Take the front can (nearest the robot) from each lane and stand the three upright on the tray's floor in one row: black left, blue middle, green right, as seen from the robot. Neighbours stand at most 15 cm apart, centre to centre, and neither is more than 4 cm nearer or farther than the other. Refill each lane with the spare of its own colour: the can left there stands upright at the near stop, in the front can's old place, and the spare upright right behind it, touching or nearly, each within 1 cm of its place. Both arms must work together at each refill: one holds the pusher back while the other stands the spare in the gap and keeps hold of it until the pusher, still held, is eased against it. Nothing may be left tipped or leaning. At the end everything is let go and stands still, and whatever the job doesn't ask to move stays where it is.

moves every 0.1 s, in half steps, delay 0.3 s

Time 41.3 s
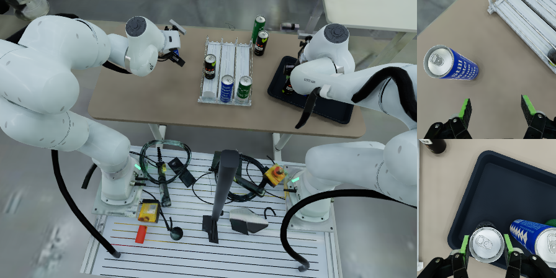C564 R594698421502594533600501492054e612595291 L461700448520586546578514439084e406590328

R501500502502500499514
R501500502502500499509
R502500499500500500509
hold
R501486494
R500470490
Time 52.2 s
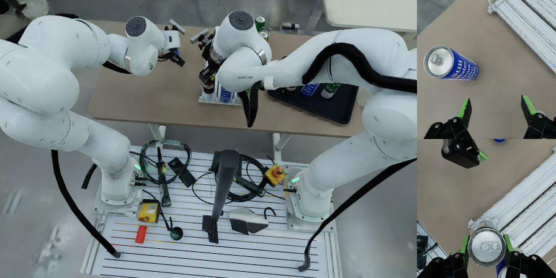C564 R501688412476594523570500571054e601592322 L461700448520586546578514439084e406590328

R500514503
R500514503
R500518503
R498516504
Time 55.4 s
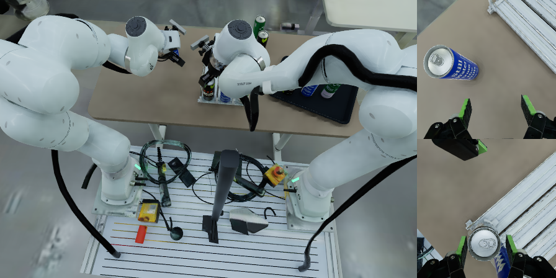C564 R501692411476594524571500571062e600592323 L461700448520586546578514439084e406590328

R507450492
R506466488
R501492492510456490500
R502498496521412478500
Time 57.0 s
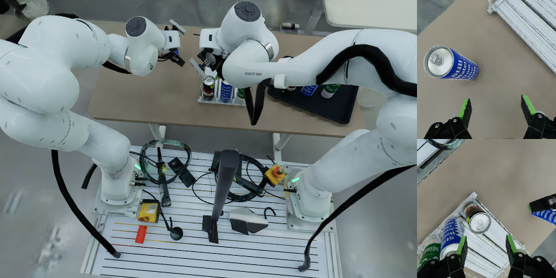C564 R502678409476594525427466559062e606591317 L461700448520586546578514439084e406590328

R520498515502498496508
R537498537505500493506 L506500498497498500460
R547498547507500492500 L513500497496494501460
R542498543507500492500 L518498496494494502460
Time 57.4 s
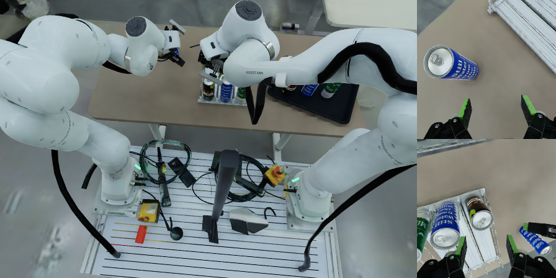C564 R503678411477594525408470527068e607591318 L461700448520586546578514439084e406590328

R540498540507500492500 L528498496490490503460
R542500543505500491500 L535500493484484502467
R545500546504500492500 L539498492484484502477
R543500548504500492500 L539496495482484504486
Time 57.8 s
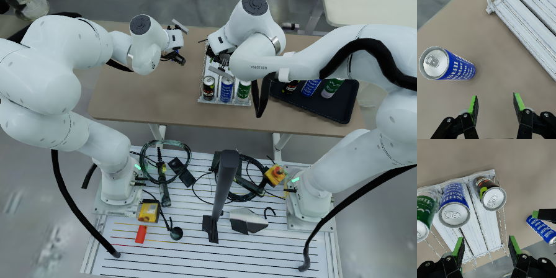C564 R511678419481594529407473526071e607591319 L464700447519588545580513441062e407590328

R543498548507500492500 L538498493482482504495
R543498545507500492500 L542498492482484504500
R542500546507500492500 L542498492484484502500
R543500548507500492500 L539498492482482504500
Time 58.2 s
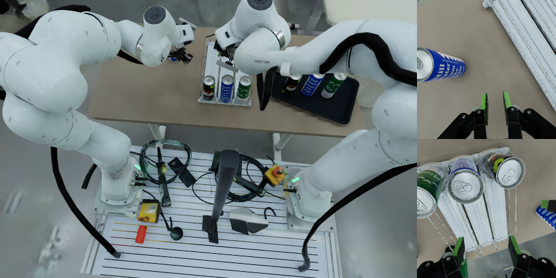C564 R521678430487593533406478525071e607591321 L472700445513593535587507450029e411591331

R541500549507500492500 L541496490482484504500
R543498548507498492500 L542496492482484504500
R543498548507500492500 L539498492482482504500
R543498548507500492500 L543498489484484502500
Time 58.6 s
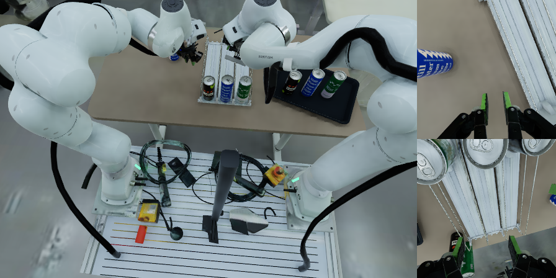C564 R531678440493592538405483524071e606591323 L480700443507597524592503461029e414591337

R540500547507500492500 L545496490482484504500
R540500547507500492500 L544496491481482502500
R543500548507500492500 L544496491481484502500
R544502549507500492500 L544498488481482502500
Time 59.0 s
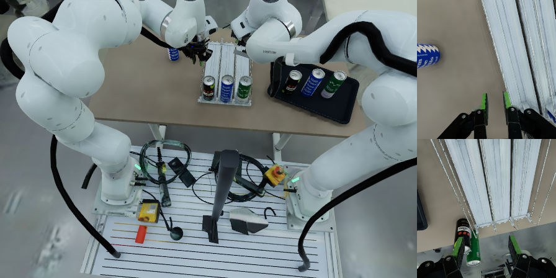C564 R540678450498591542404487523071e606592326 L489699441503599514596501472029e418592344

R541502549507500492500 L543498484480480503500
R534502539505500493500 L537496489484486502500
R524504527503500495500 L527500479491492502500
R518504519503500495500 L517504461493492501500
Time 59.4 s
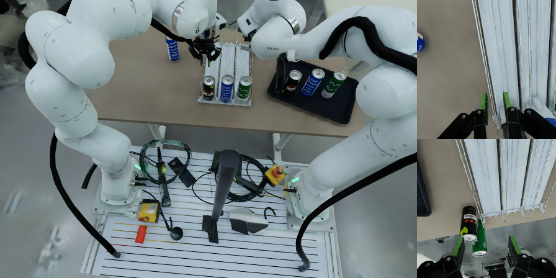C564 R549679460504588547403492523071e605592330 L497699438500600501599500485029e422594351

R529510530506500495500 L511508440496496501500
R531514536506500495500 L499510444
R521512527 L493508459
R515510519502502496500 L497504477
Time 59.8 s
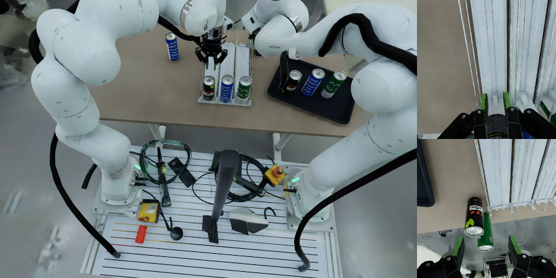C564 R555680467507586550403495523071e604593334 L503700433499600493600500491029e424596354

R514510517 L500502490
R518514519502502496500 L501502492
R514508517503500498500 L500502490
R509504511 L500500490
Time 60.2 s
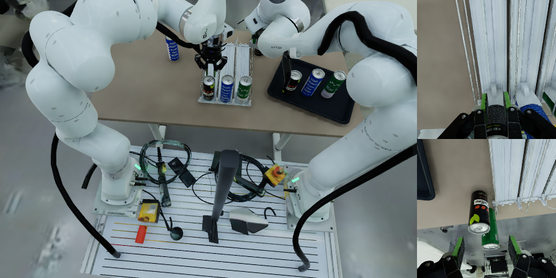C564 R559683472510585552403498523071e603594337 L502701426499600493600501491029e423594350

R509504508502500499500 L499500493
R509506508 L502500496
R507506509503500498500
R507504509
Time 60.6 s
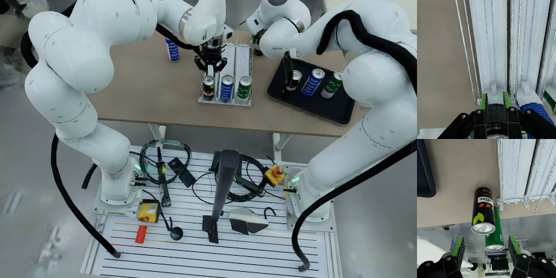C564 R562685475512584553403499523071e602595340 L502701424499600493600501491029e423594349

R505502506
hold
hold
hold
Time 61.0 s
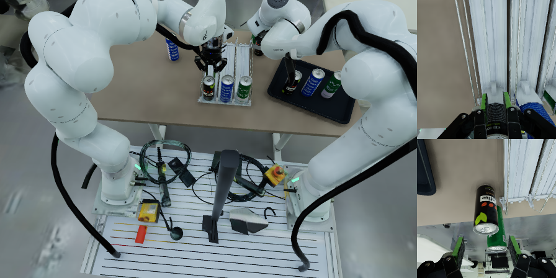C564 R564687477513583554403500523071e602595341 L502701424499600493600501491029e423594349

hold
hold
hold
hold
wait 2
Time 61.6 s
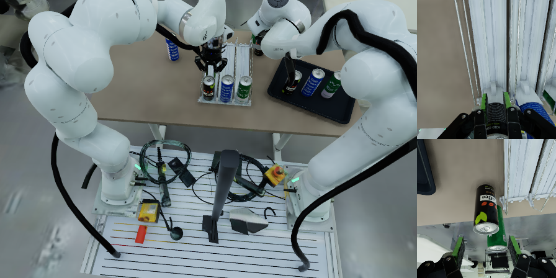C564 R564687477513583554403500523071e602596341 L502701424499600493600500491029e423594349

hold
R502514509 L498512494500500500486
R504526518 L498526488500500500486
R504546528 L498540484500500500488
R505552532 L499542486
R505542522 L500538490
R503528513 L502532493
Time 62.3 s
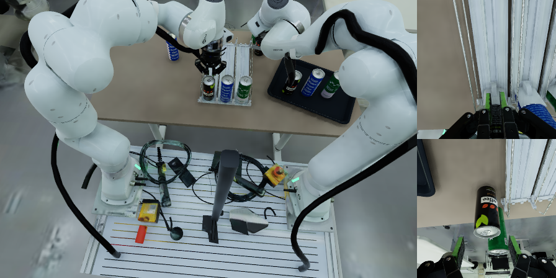C564 R565690479513583554403500523071e601596343 L502705422499600493600500491016e423594349

R499510506 L501520494
R498506504 L499512496
R500502503500500500460 L499506498
R500502503502500499460
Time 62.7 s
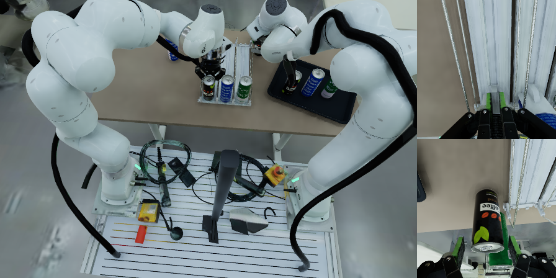C564 R566698482513583554403500523071e600599349 L502712420499600493600500492015e424594350

R500502503502500499460
R498502501501500502460
R498502501501500502460 L500502500500500500484
R498504501500500500460 L499502498500500500484
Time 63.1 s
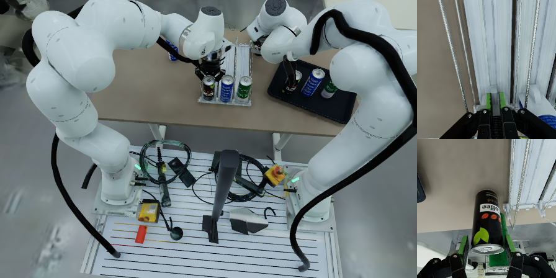C564 R566698482513583554403500523058e599599349 L502713419499600493600500492015e424594350

R498492501500500500460 L499502498500500500487
R500480500 L499502498498500501490
R500460497 L499502498498500501490
R501450492 L499502498498500501490
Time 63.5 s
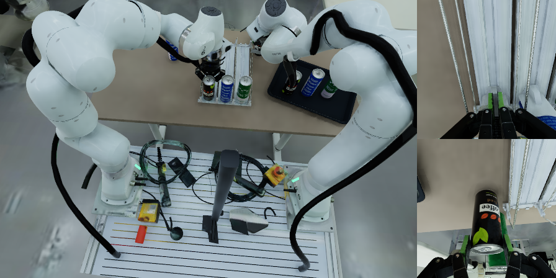C564 R565698482513583554403500523053e600599349 L502713420499600493600500492010e424594350

R501456492
R501470489
R503480488
R502482486
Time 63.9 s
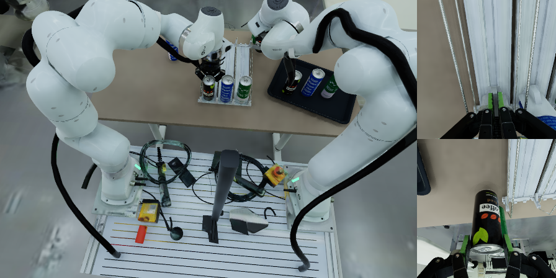C564 R566692482513583554403500523053e601597346 L502713420499600493600500492010e424594350

R501482489
R501486492
R499488493
R501488492
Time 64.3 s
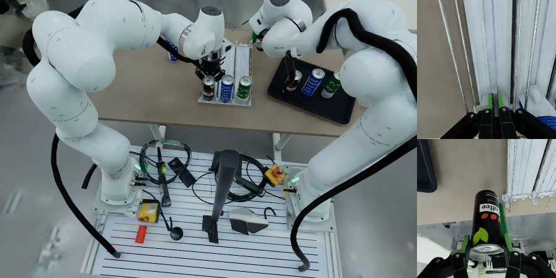C564 R566686479513583554403500523053e602596342 L502713420499600493600500492010e424594350

R500488490
R501490492
R499494496
hold
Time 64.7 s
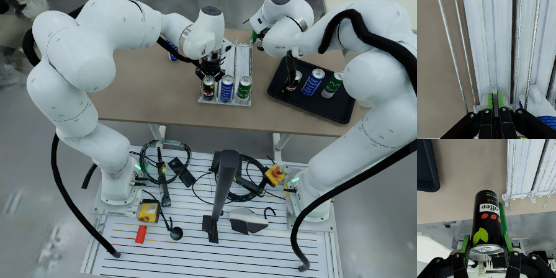C564 R566684477513583554403500523053e603595340 L502713420499600493600500492010e424594350

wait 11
R502498483500498500490 L499502508
R505494468500496500490 L501502520
R508492443500492500490 L502500542
R509490431500490500490 L505500557
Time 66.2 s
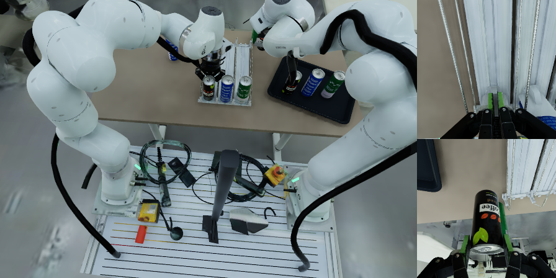C564 R566683476513583554403500523053e604594338 L502713420499600493600500492010e424595351

R510492429500490500490 L504500560
R508490430500492500490 L505500557
R508490430500492500490 L505500557
R507490428501490502490 L504500560
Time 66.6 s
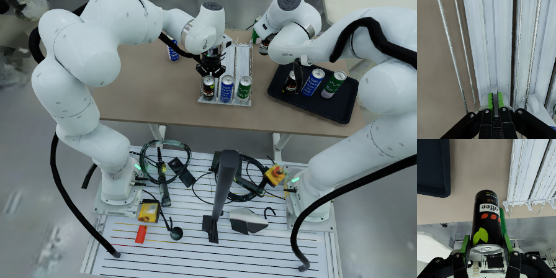C564 R567681465510583555402500517053e608592328 L502713426499600492600501492010e426596355

R508490427501490502490 L505500555
R508492427498490501490 L503500549
R507492428498490501490 L504500543
R510490429498490501490 L502500534
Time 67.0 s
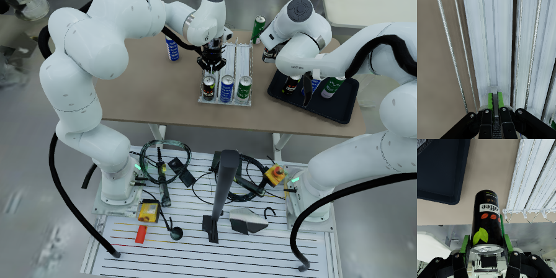C564 R569679451506583556401501511053e615591314 L503713436499600492600501492010e428599362

R508490427500490500490 L501500527
R508492427498492501490 L501500520
R491490431498490501490 L501500517
R479490432498488501490 L500500513
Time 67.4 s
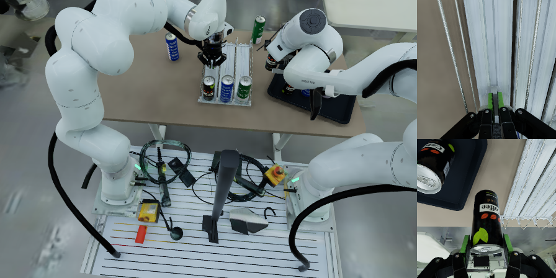C564 R571676437502583556400500503053e623593300 L503713442499600492600501492010e429601366

R451494455498494501490 L500500510
R436498477 L501500507
R436502497 L501500507
R437502504 L501500507
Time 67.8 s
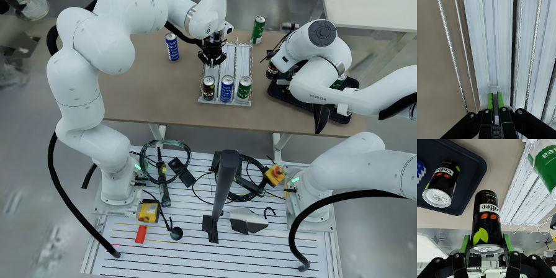C564 R568674423498583556400500496053e630598290 L504713444499600492600501492010e429602367

R437498507 L501500507
R425500506 L501500507
R425502508 L501500507
R429500508 L501500507
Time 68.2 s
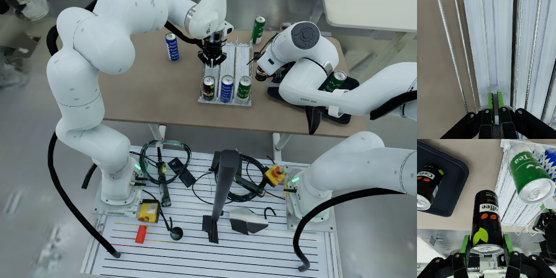C564 R555674422498583556400500496053e627596293 L504713444499600492600501492010e429602367

R429500508 L501500507
R429500508 L499500508
R428500509 L499500508
R429500508 L499500508
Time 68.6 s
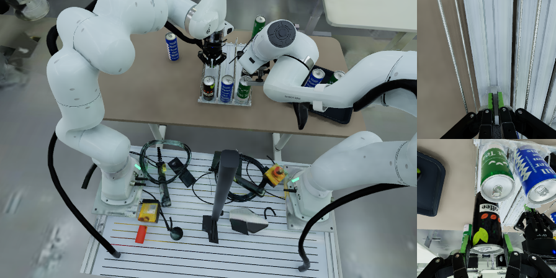C564 R540674423498583556400500496053e619593301 L504713444499600492600501492010e429602367

R429500508 L501500507
R429500508 L501500507
R428500509 L499500508
R428500509 L499500508
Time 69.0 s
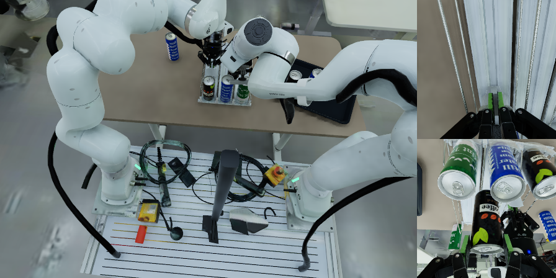C564 R526674424497583556400500496053e612591309 L504713444499600492600501492010e429602367

R428500509 L501500507
R444500506 L499500508
R458508505 L499500508
R468512505 L501500507
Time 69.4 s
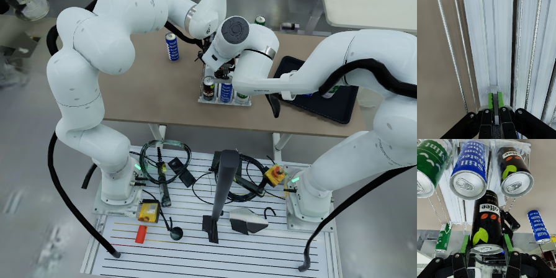C564 R511674425497583556400500496053e604591318 L504713444499600492600501492010e429602367

R477540503 L501500507
R491564502 L499500508
R501554502 L499500508
R500544500 L499500508
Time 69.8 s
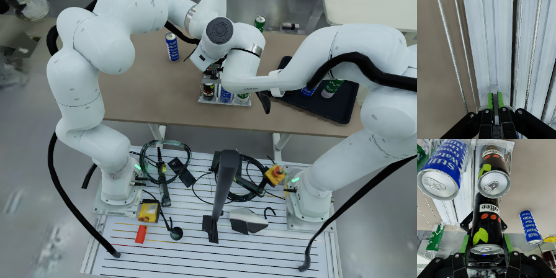C564 R503675426498583555400500496053e600592323 L504713444499600492600501492010e429602367

R498542501 L501500507
R499554496 L499500496
R496546495 L499500483
R499520496 L498500471
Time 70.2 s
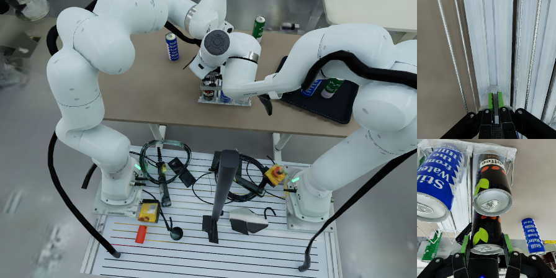C564 R502686426498583555400500496053e597593327 L504713444499600492600501492010e429602366

R499514496 L496500472
R498514497 L498500478
R499512498 L499500486
R500508500 L498500491
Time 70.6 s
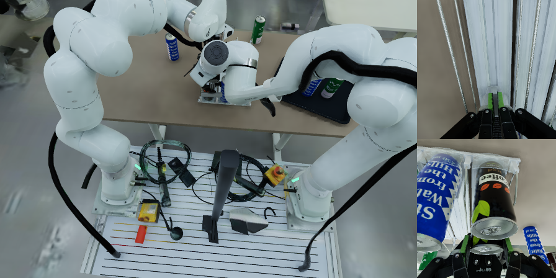C564 R502694425498583555400500496053e595594330 L503713439498600492600501492010e429600364

R499508498 L499500493
R499508498 L499500493
R500506500 L499500493
R500508500 L498500491
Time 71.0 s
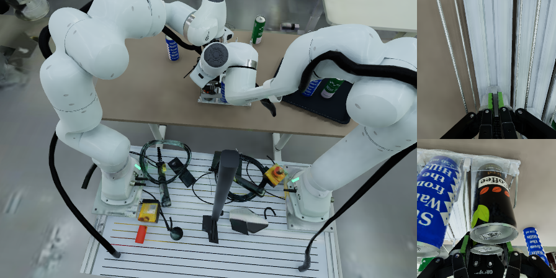C564 R502695424498583556400500496053e595594330 L503713434498600492600501492010e428599361

R500508500 L499500493
R500506500 L499500493
R501506502 L499500496
R501508502 L499500496
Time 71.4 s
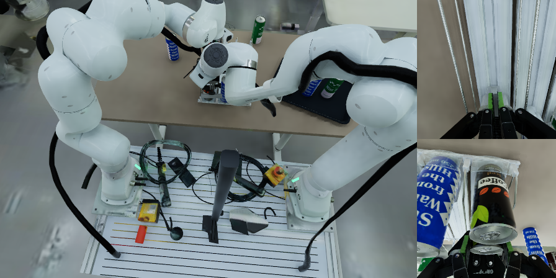C564 R502695424498583556400500496053e595594330 L503713433499600493600501492010e427598360

R501508502 L499500496
R501506502 L499500496
R501506502 L499500496
R501508502 L499500496
R502508503 L499500496
R502506503 L499500496
R502506503 L499500496
R502506503 L499500496
R502508503 L499500496
R502508503 L499500496
R502506503500500500514 L500496497500500500514
R502506503500500500509 L499494498500500500506
R502506503500500500509 L499492498500500500506
R501506502 L504490502
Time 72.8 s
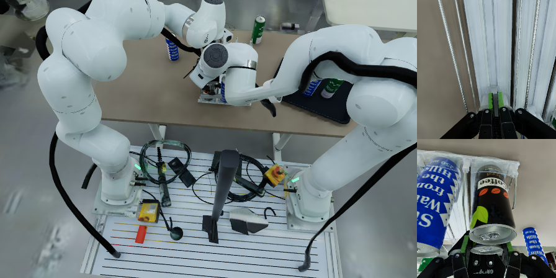C564 R502695424498583556400500496053e595594330 L503713433499600493600501492010e427598359

R498492491 L503480508
R497476487 L504468512
R500442477 L505442522
R502422473 L504430530
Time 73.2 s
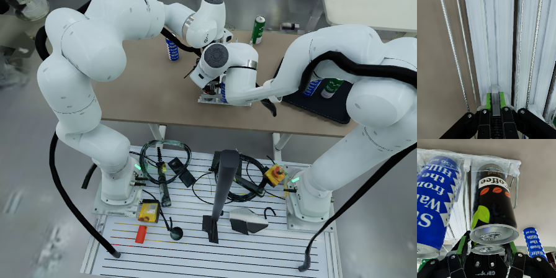C564 R502695424498583556400500496062e595594329 L502712433498600492600501492015e427598359

R508424484499504498500 L495434529
R514438499499506498500 L489448524
R538466519499506498500 L466466515500500497514
R558480528497506500500 L446470509500500497514
